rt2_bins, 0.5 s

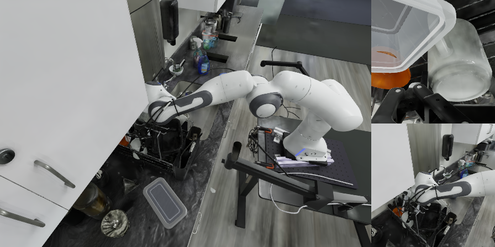R 842 258 286, 22 45 -86, -86 50 4, 76. Camera 479 675 1067, 15 -62 -77, -97 -24 0

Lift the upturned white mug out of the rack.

0 128 128 128 129 127 128 152
